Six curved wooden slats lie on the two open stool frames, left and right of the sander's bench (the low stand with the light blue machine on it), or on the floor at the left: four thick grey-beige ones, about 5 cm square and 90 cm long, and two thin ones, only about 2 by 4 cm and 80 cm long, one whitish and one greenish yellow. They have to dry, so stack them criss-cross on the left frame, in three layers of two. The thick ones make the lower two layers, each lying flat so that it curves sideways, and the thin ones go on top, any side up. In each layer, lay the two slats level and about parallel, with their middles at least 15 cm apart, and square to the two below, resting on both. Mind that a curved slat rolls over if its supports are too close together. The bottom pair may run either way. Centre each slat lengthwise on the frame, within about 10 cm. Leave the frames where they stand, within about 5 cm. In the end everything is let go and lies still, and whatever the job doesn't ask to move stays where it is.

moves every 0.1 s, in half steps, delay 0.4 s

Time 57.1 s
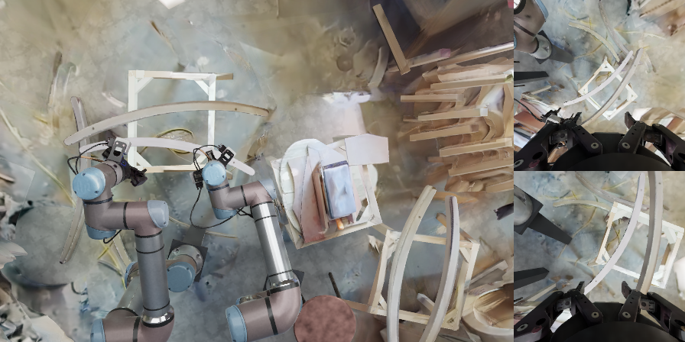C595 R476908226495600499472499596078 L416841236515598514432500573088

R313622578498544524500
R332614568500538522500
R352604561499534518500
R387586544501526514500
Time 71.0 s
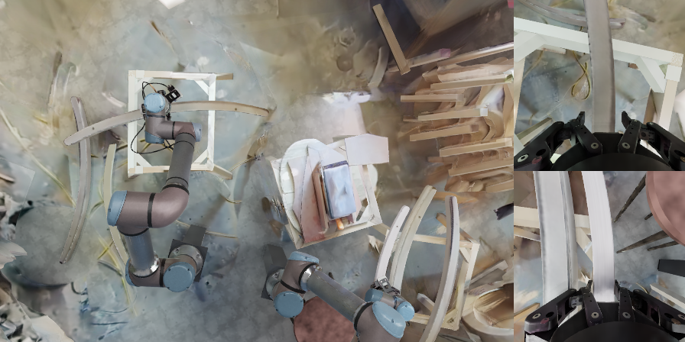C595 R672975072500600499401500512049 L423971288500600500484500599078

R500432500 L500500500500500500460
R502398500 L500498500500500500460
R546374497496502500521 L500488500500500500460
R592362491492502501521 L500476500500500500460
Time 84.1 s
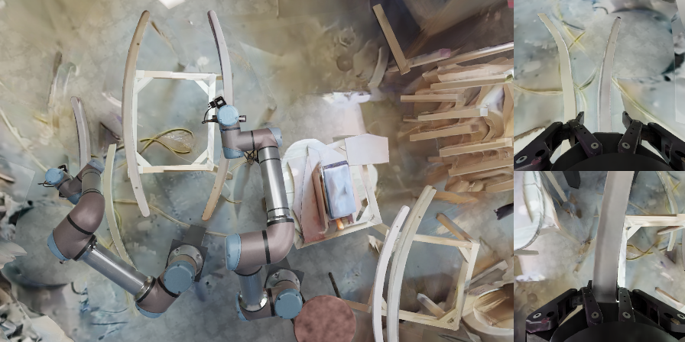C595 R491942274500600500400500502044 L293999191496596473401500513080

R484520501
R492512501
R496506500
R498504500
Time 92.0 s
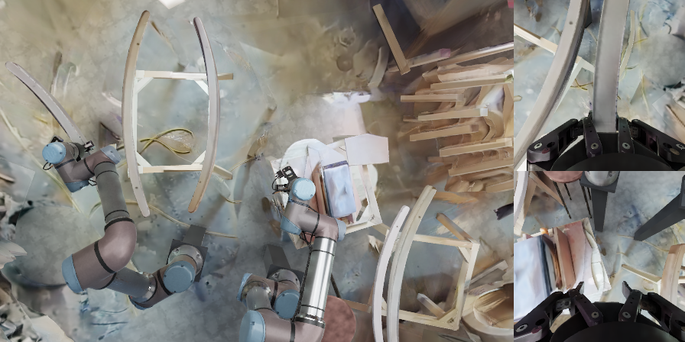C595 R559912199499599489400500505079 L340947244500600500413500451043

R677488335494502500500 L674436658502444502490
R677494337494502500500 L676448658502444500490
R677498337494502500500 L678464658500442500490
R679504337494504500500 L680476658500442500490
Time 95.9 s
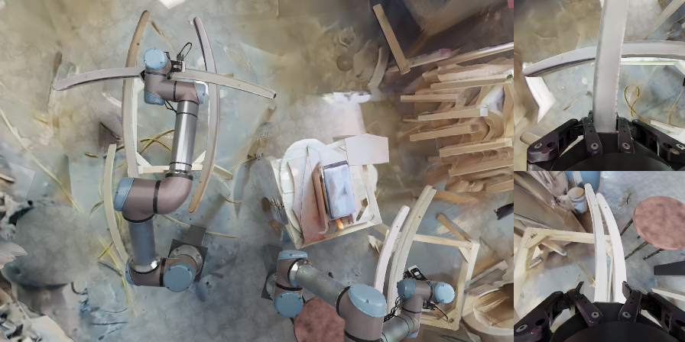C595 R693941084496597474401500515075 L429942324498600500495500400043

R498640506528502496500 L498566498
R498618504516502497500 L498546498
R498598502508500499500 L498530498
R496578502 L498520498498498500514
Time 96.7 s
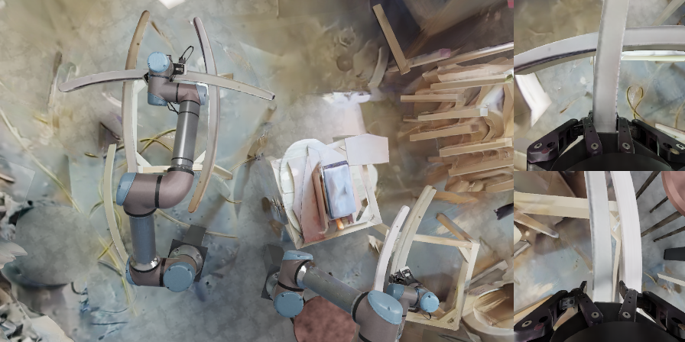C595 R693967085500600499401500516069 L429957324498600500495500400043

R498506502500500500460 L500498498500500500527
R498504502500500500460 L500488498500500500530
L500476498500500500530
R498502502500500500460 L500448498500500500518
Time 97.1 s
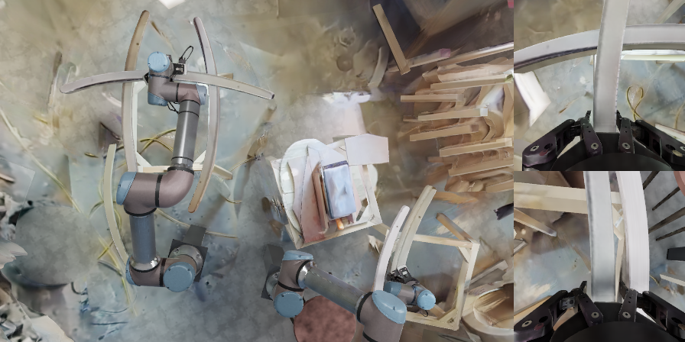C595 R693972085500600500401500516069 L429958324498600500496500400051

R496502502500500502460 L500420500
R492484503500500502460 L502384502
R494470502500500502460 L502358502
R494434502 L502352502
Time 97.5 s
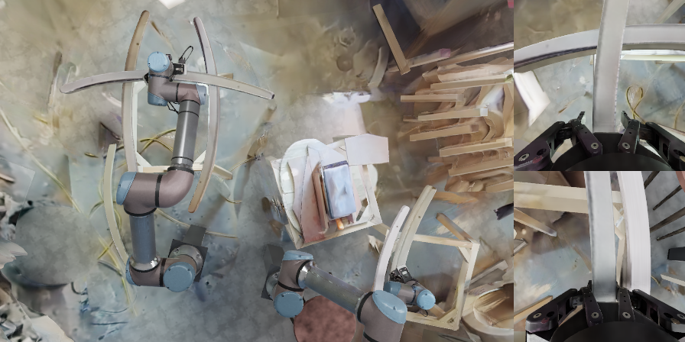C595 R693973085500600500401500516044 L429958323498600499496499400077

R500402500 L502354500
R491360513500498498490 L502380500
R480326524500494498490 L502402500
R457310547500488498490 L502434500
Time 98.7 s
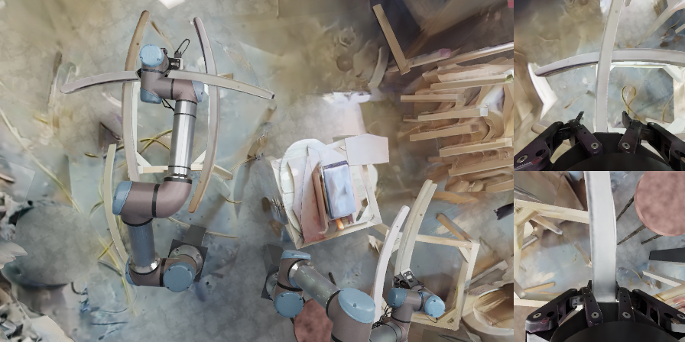C595 R684938093499600500400499509044 L429929323498600499497499400079

R494488506
R498492502 L500504500
R500494502 L500504500
hold
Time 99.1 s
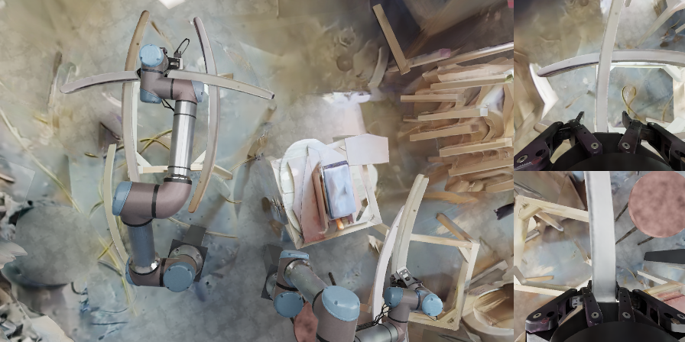C595 R677928099500600500400500502044 L429928323498600500496500400079

hold
hold
hold
hold
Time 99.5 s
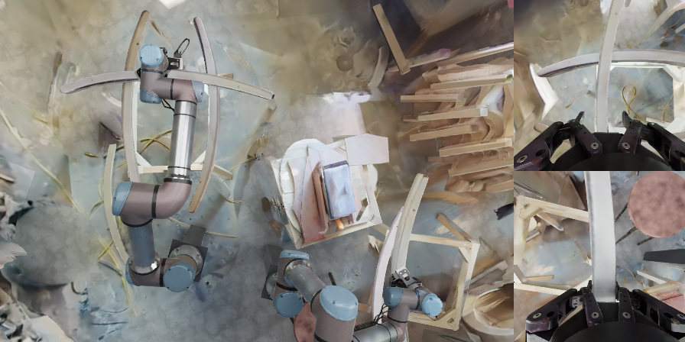C595 R676927099500600500400500502044 L429928323498600500496500400079

hold
hold
hold
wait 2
R496490502500496500490 L493500488500504500500
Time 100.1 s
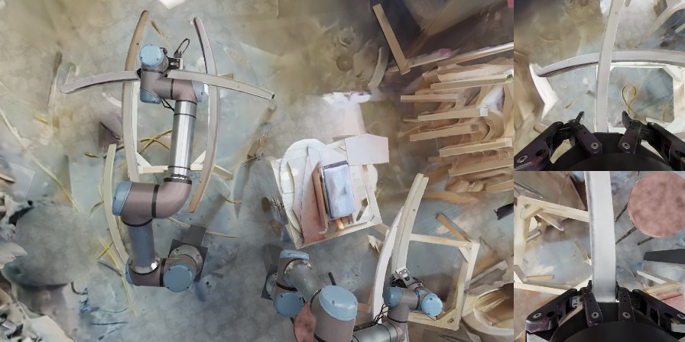C595 R676926100500600500400500502044 L429928323498600500496500400079

R492478505500494500490 L486500479500508500500
R469454518500490500490 L466504448500514498500
R448432532500486500490 L446502424500516498500
R408414553500482500490 L416510386500518498500
R373406571500480502490 L394518357500518498500
R340406586500480502490 L374526335500518498500
R318410595500480500490 L361532321500520498500
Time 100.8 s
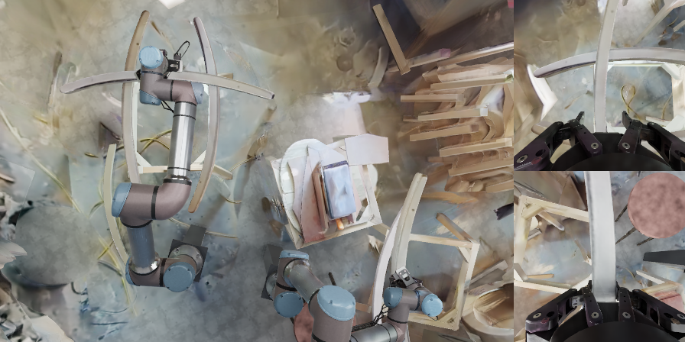C595 R675924100500600500400500500044 L427929321498600500493500400079

R303420598500480500490 L352536314500522498500
R295428601500480500490 L348540312500522498500
R289438599500480500490 L348546312500524498500
R285444600500478500490 L346550313502526498500
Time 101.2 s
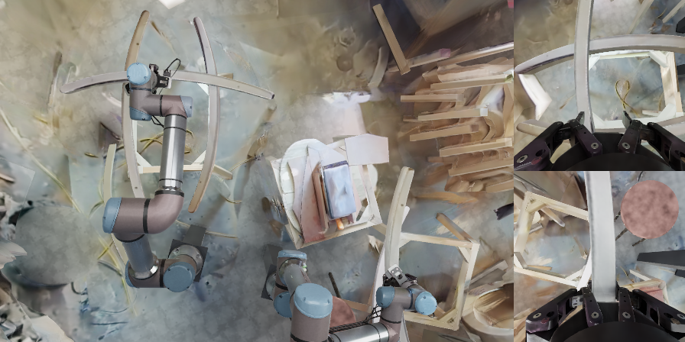C595 R662913108500600500400500492044 L416931306499600499486499401079

R280452598500478500490 L348554312502528496500
R278458598500476500490 L348558314500528496500
R276466596500476502490 L350564314500530498500
R276472594500474502490 L350568316500532498500
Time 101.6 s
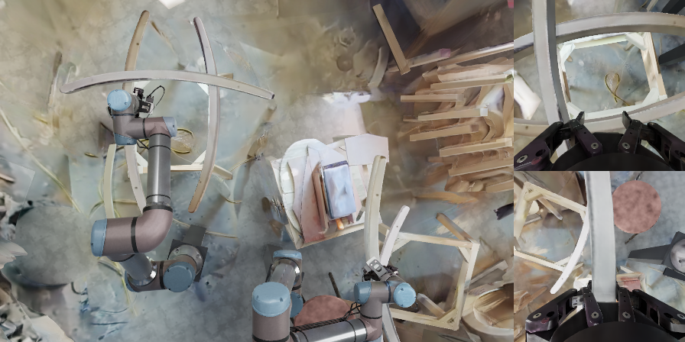C595 R638903120500600500401500484044 L398936284500600499477499403079

R276478594500474502490 L354574316500534498500
R276482592500472500490 L354578316500536498500
R276486592500472500490 L358584316500538498500
R274490592500470500490 L363590317500540498500
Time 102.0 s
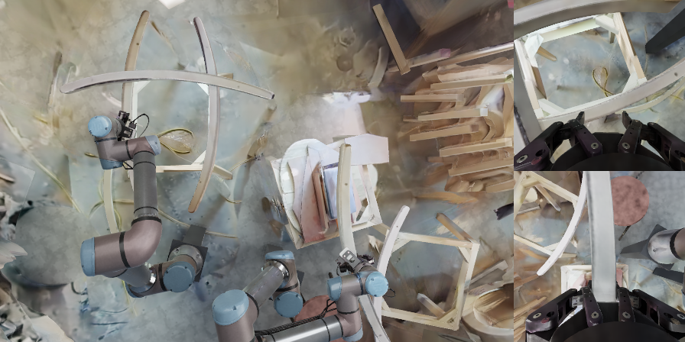C595 R612897133500600500403500474044 L379943261501600499465499406079

R274496592498470500490 L369598317500540498500
R274500592498468500490 L373606317498542498500
R276504592500466500490 L379614316498544498500
R278508594500466500490 L385620316498546498500
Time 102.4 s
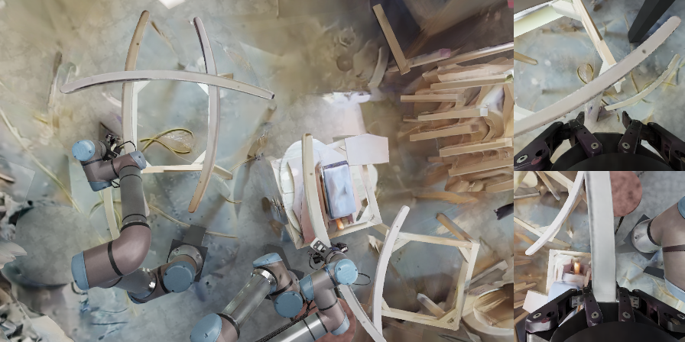C595 R585895145500600500407500463044 L362953240502600499452500413079

R278514594500464500490 L393628315498548498500
R276520596500464500490 L401632317498550498500
R276526598500462500490 L411640318498550498500
R279530600500462500490 L419646319498550498500
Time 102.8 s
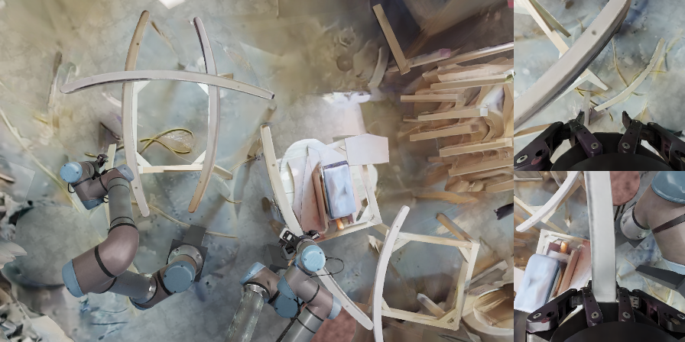C595 R558895157500600499413500451044 L346965218502600498437500422079

R279536600500460500490 L431654320498552498500
R281540602500460500490 L439660322498552498500
R283546604500458500490 L453666325498552498500
R285550604500458500490 L463672326498552498500
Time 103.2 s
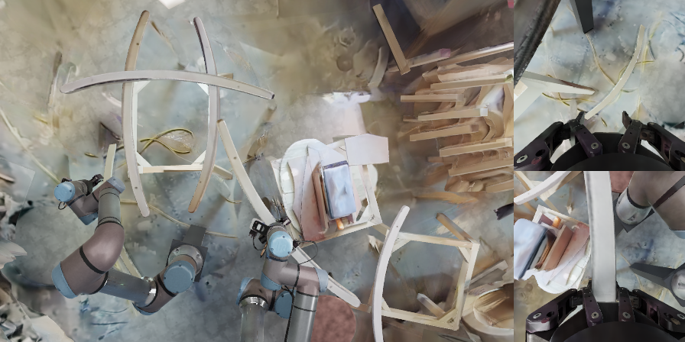C595 R532896169500600499421500439044 L333981197503600497422500437079

R289556605500456500490 L478676333498550498500
R291562607500454500490 L487678341498550500500
R295568609500454500490 L498666360498544500500
R300574613500452500490 L507654377498538500500
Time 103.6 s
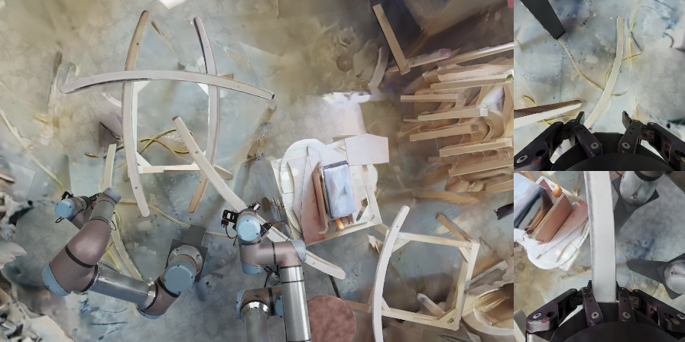C595 R506901182500600499433500426044 L325999176503600495411500455079

R304580614500452500490 L509624407498528500500
R308586616500450500490 L511598433498520500500
R314592618500450498490 L507564457500512500500
R318598621500450498490 L504538476500508500500
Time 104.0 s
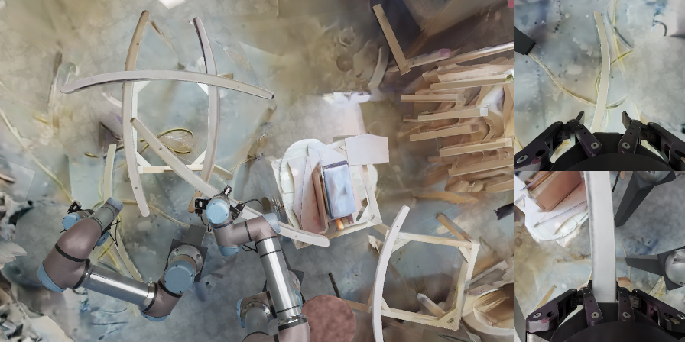C595 R482908195500600499448500415044 L323999157502600494403500474079

R328606623500450498490 L501520486
R336612624500450500490 L501508492
R360610610500454500490 L500504496
R381606601500458500490
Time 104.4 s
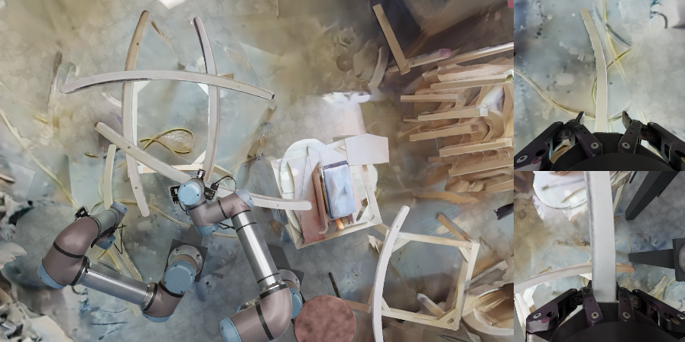C595 R458917209500600499466499406044 L324999148501600493401500484079

R413590576500468500490
R438576557500476500490
R462552535500486500490
R479534520500492500490
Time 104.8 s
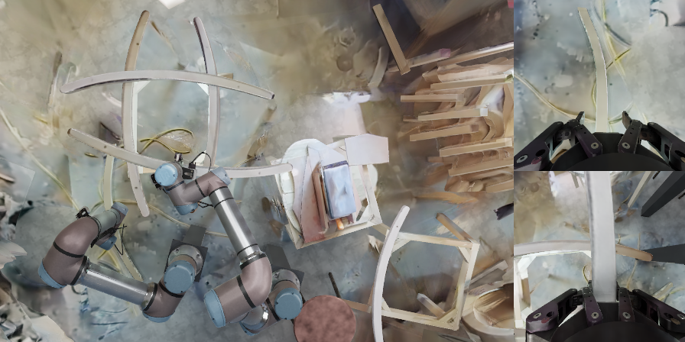C595 R439930224501600500486500401044 L324999147501600493401500485079

R489518511
R494508504
R498504502
hold
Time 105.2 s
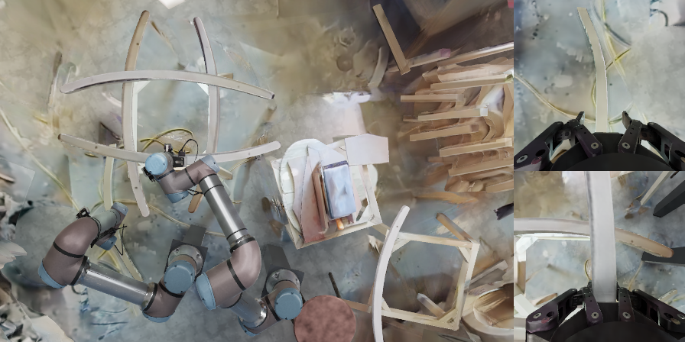C595 R430939232501600499497500400044 L324999147501600493401500486079

hold
hold
hold
R500510500 L500510500
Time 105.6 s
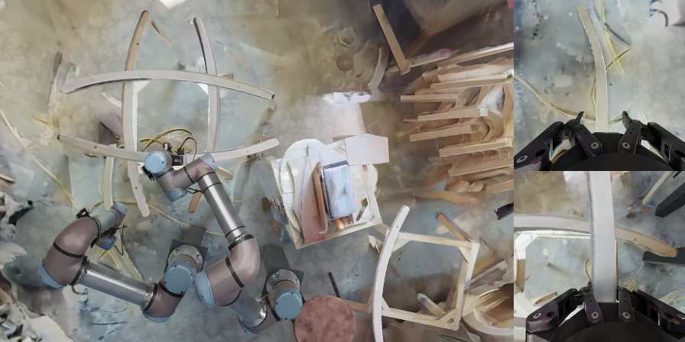C595 R429941233501600500498500400044 L324999147501600493401500486079

R502522498 L500520500502500500500
R502548498 L500550502506500502500
R504572498 L502578502508500501500
R504584498 L500612502510500501500
R502586498 L502640502512500501500
R502576498 L502642502510500501500
R502564498 L502638500508500501500
R502544498 L502616500
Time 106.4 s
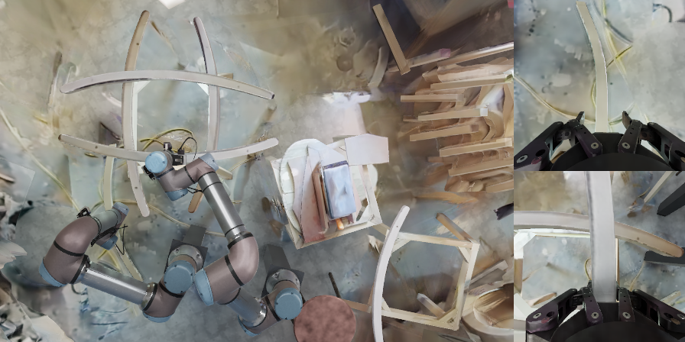C595 R429946233501600500498500400044 L324999147501600495401500485079

R502528498 L502594500
R502516498500498498514 L502574500
R502510498500498498507 L502560500
R502506498500498498507 L502542500
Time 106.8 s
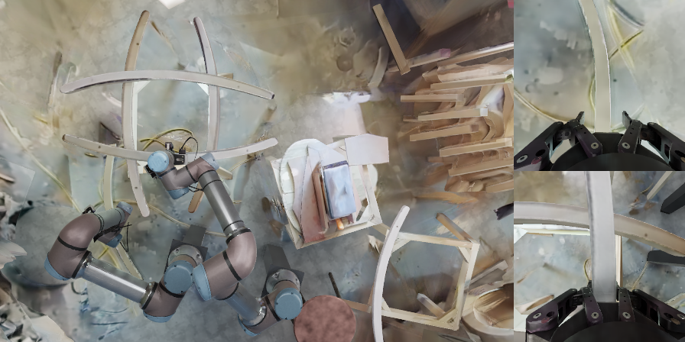C595 R429955233501600500498500400044 L324999147500600499401500485079

R502504498500500500507 L502528498
R502500498500500500533 L500514498500500500460
R502498498500500500528 L500506498500500500460
R502486498500500500529 L500502500500500500460
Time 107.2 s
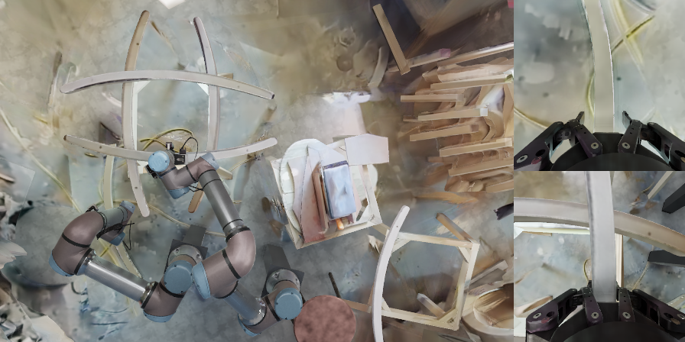C595 R429958233501600500499500400046 L324999147500600500401500485079

R500474500500500500529
R500446500500500500516 L502500500500500500460
R500422500 L502500500500500500460
R500388502 L502490500500500500460
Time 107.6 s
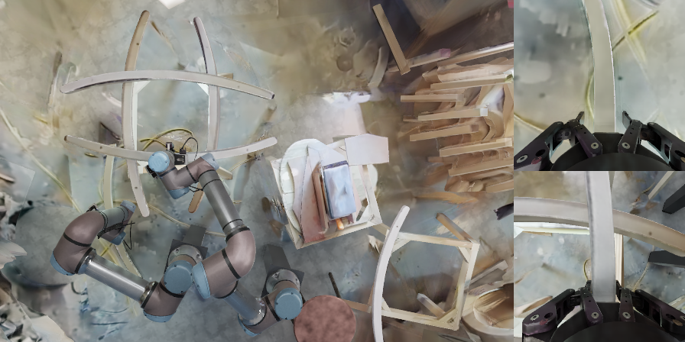C595 R429958232501600500499500400058 L324999147500600500401500485073

R498360502 L502480500500500500460
R498354502 L502452500500500500460
R500356502 L498424502
R500382502 L496388502
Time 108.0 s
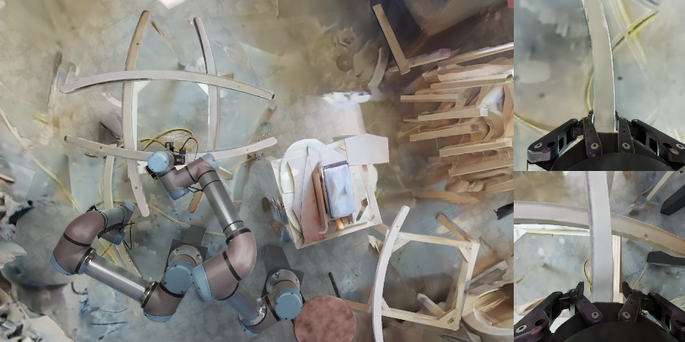C595 R429953232501600500499500400080 L324999147500600500401500485042

R500404500 L496360500
R500436500 L496352498
R500458502 L496354496
R500474502 L496380494500498500490
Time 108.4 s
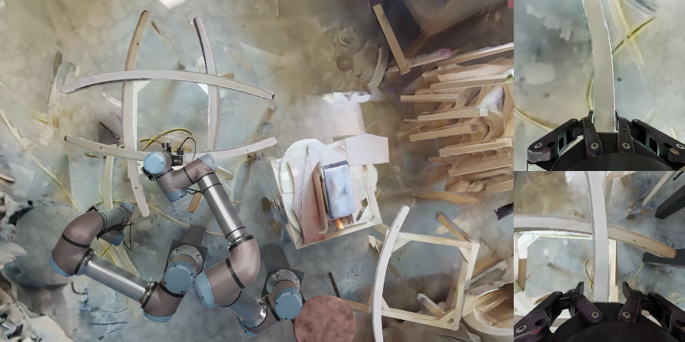C595 R429937232501600500499500400080 L325999147500600500401500485042

R500484502 L498404494
R500490502 L498436496
R500492502 L498460496
R500494502 L498478498
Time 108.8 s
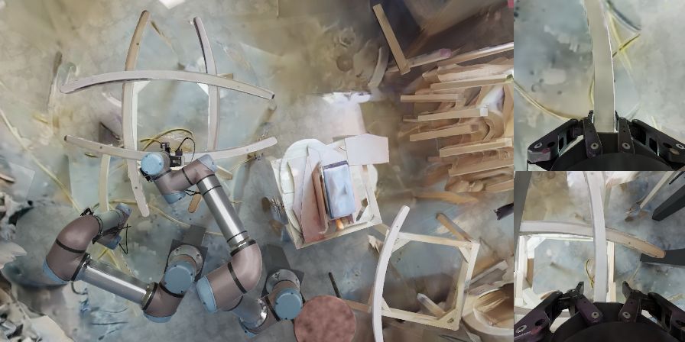C595 R429929232501600500499500400080 L324999147500600500401500485042

R500496502 L498488498
R500498500 L498494500
R500498500 L498496500
hold
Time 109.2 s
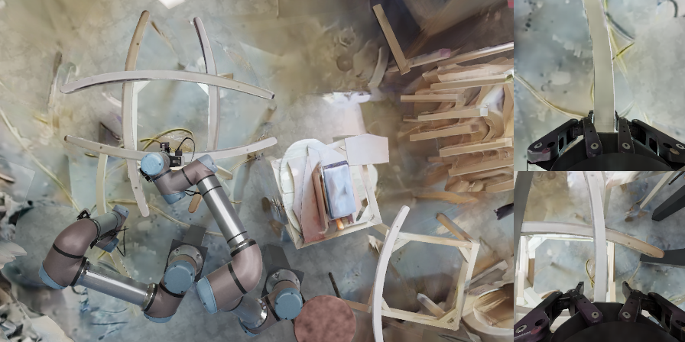C595 R429928232501600500499500400080 L324999146500600500401500485042

hold
hold
hold
hold
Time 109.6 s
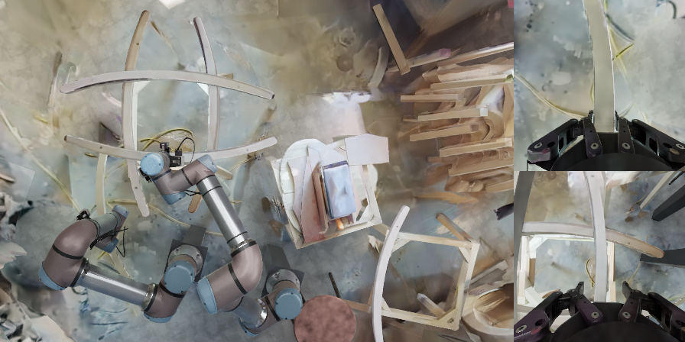C595 R429927232501600500499500400080 L324999146500600500401500484042

R508500495500506500500 L498484500
R517500489500512498500 L496468500
R550494470500518498500 L478430496500506500490
R577488456500524496500 L461396493500512500490
R620478433500530494500 L427352489500520500490
R650472417500534494500 L399318487500526500490
R678466403500536494500 L369296489500532500490
R695464394500538494500 L349282491500536500490
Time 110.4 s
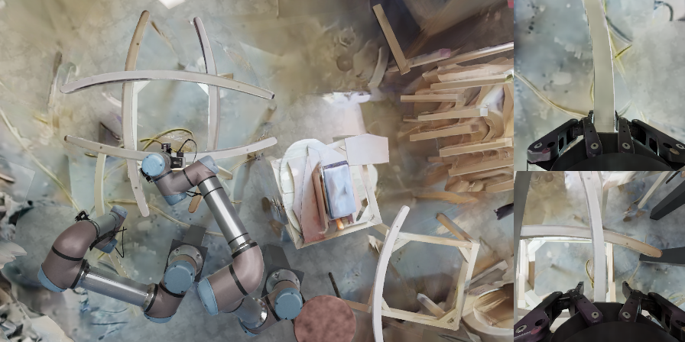C595 R432927231502600500495500400080 L323999146500600500401500485042

R705464389498538494500 L333274496500536500490
R708464387498538494500 L326272500500536500490
R710464387498538494500 L320270511500536500490
R712464387498538494500 L319270519502534500490
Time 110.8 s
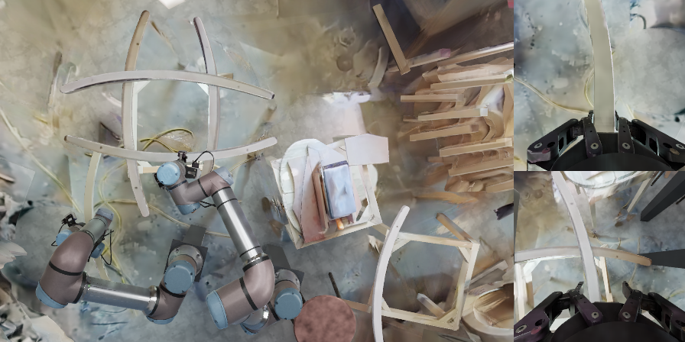C595 R448923222504600499482500402080 L312999145500600500400500495042

R712466387498540494500 L320270531502532500490
R712468387498540494500 L322270541502528500490
R712470385498540494500 L328270556500526500490
R712470385498540494500 L332270568500522500490
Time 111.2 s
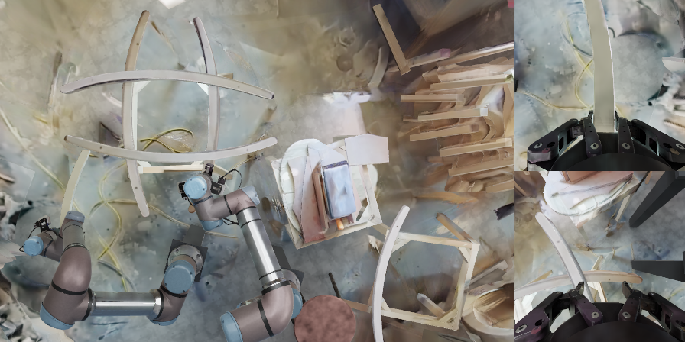C595 R473918209506600498466500406080 L291988145500600500400500510042

R712472383498540494500 L344268589500518502490
R712474383496538494500 L353268605500514502490
R710478381496540496500 L377276631500508500490
R710480381496540496500 L394282650500502500490
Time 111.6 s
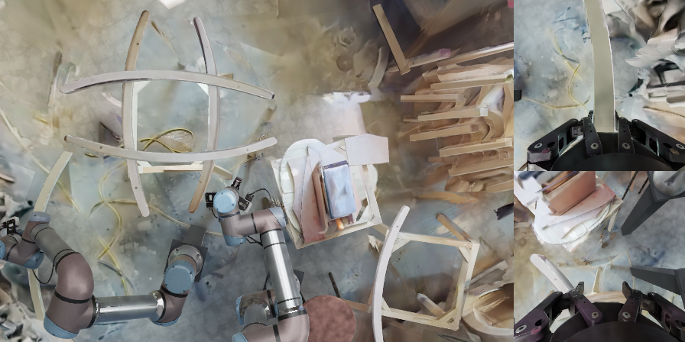C595 R499914196507600496451500413080 L269961150501600500402501522042

R710484379496540496500 L430292675500494500490
R708486379496540496500 L460300693502488500490
R708490377496540496500 L505322712502482500490
R708492375494540496500 L540340726502478500490
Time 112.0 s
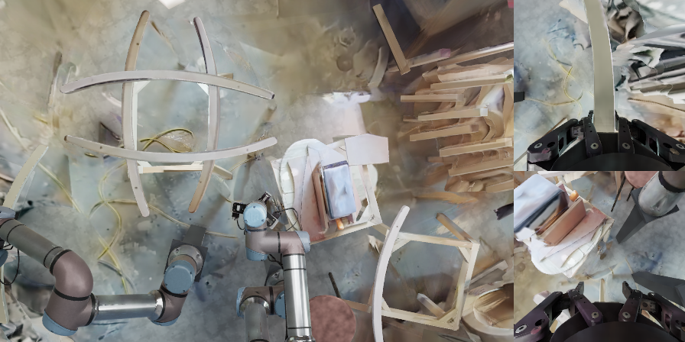C595 R525910182508599493437500422080 L251933162500600500404500528042

R705496373494540496500 L585368731500474500490
R703500369494540496500 L617390732500472500490
R703504367494540496500 L651418726500472500490
R701508365494540496500 L674436720500472500490
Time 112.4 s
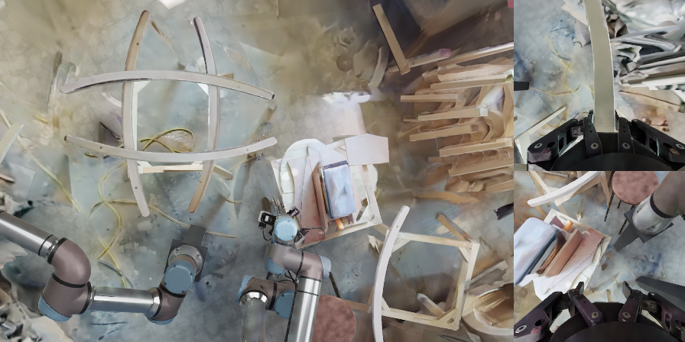C595 R548908170509599491426500433080 L244911181500600500403500525042

R699514363494540496500 L695452707502474500490
R699516361494540496500 L711472695500476500490
R696522358494540496500 L724488682502478500490
R694528356492540499500 L735500672500482500490
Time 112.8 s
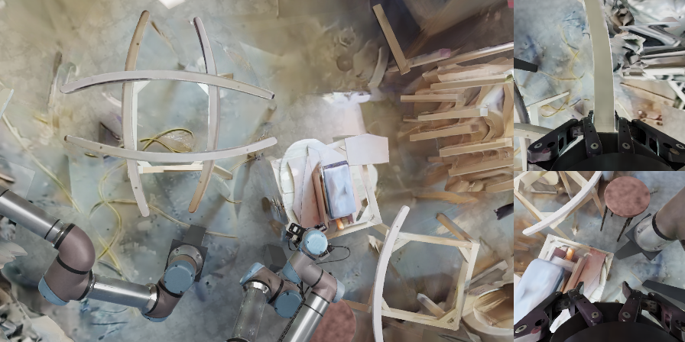C595 R576907154508599487415500448080 L257895212500600501401500512042

R690536352492540499500 L744514659500484500490
R688542350492538499500 L751524650500486500490
R686548348494538498500 L757534638502490500490
R684552346494536498500 L760540628502492500490
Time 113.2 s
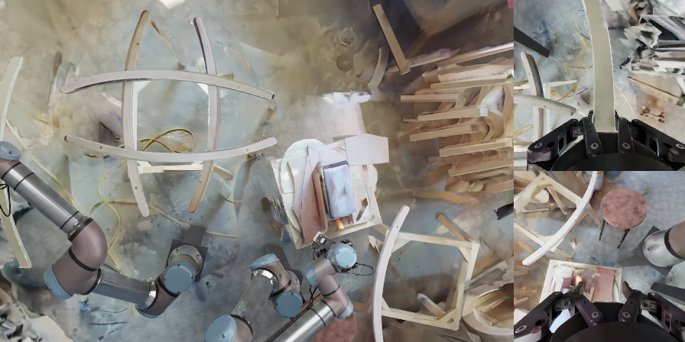C595 R601909138507598483407501463080 L281890236500600501400500502042

R679560343494536500500 L763548618
R675568341494534500500 L766556609
R669576338494534500500 L768564599500502500490
R663584336494532500500 L769570591
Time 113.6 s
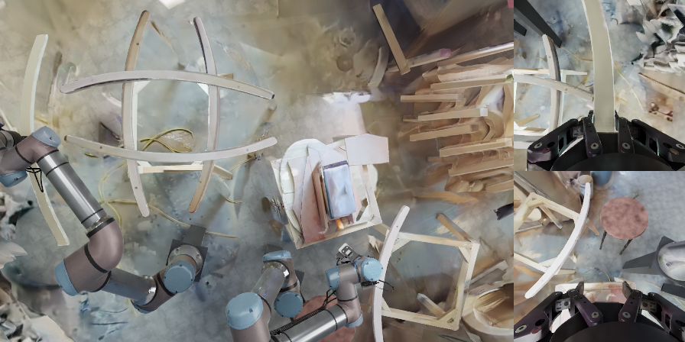C595 R624914120505598479402500479080 L311893255500600501400500495042

R653594337494530500500 L770578581500508500490
R645600337492528501500 L770584571500510500490
R626600353494522500500 L765596561502514502490
R607598368494518500500 L760604552502516502490
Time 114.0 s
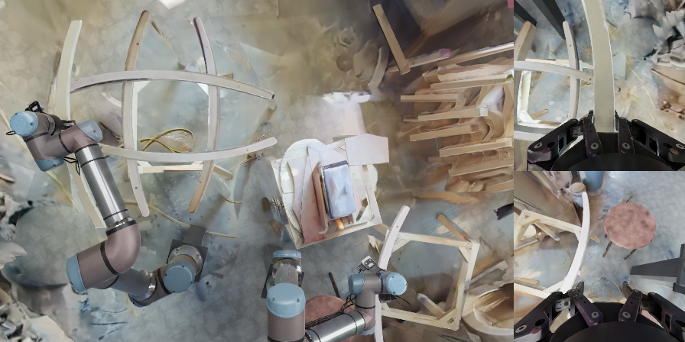C595 R645921102501597477400500494080 L342899268500600501400500494042

R579584398496514500500 L731610540502518500490
R557572424496510500500 L702612528500518500490
R535550451498506500500 L650600517500514500490
R520532470 L605590511500510500490
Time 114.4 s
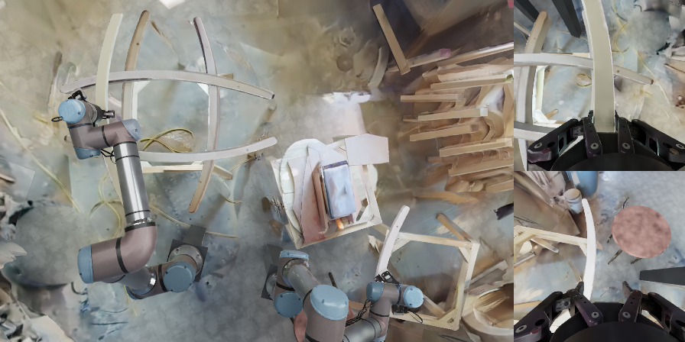C595 R663932083498597474400500506080 L374910278500600501400500498042

R509518485 L565566505500506500490
R503510492 L536542503
R502506496 L518524503
L510514501
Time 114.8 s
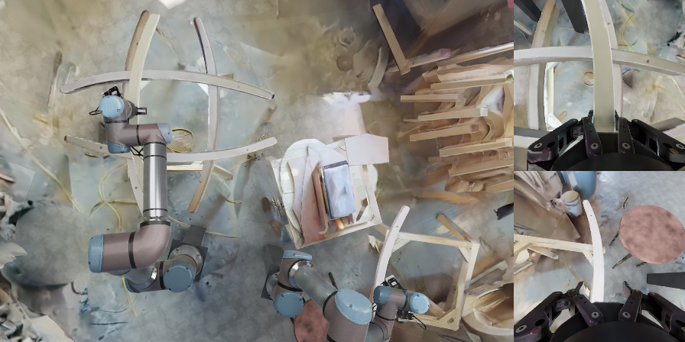C595 R671941073497596473401500510080 L399922281500600502400500505042

L504508502
hold
hold
L498496500
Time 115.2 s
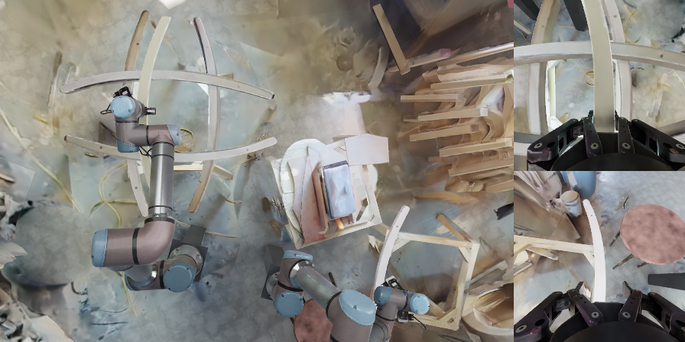C595 R672943071497596473401500511080 L405928282500600502400500506042

L498496500
L498496500
L498496500
L498496500
